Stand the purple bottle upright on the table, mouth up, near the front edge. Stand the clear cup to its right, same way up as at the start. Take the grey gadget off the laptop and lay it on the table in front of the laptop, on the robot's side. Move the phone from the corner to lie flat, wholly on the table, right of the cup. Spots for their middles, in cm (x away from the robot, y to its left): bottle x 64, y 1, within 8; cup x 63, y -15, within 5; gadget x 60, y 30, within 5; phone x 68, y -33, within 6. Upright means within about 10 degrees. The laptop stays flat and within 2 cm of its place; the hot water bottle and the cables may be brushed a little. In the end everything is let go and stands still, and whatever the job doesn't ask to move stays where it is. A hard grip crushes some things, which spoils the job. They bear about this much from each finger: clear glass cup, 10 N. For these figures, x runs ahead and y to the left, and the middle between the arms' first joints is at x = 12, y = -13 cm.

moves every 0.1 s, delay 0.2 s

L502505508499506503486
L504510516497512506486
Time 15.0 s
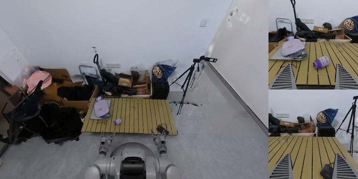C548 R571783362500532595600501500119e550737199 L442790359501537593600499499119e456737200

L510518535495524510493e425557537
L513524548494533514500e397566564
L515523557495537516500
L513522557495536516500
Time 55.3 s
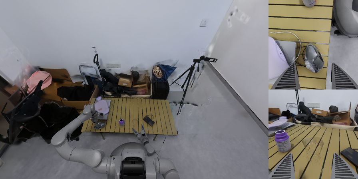C548 R518815383466537586593501536108e583771232 L405803390501600507505507400096e382690307

hold
hold
hold
hold
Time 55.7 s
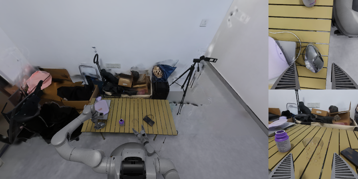C548 R518815383466538586593501536108e583771232 L405803390501600507505507400096e382690307

hold
hold
hold
hold
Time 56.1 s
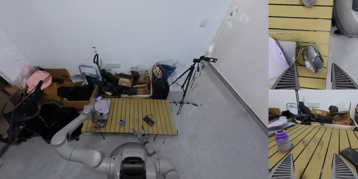C548 R518815383466538586593501536108e583771232 L405803390501600507505507400096e382690307

hold
hold
hold
hold
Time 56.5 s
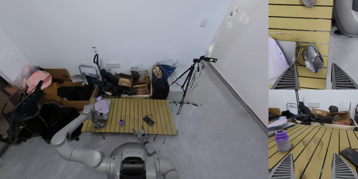C548 R518815383466538586593501536108e583771232 L405803390501600507505507400096e382690307

done
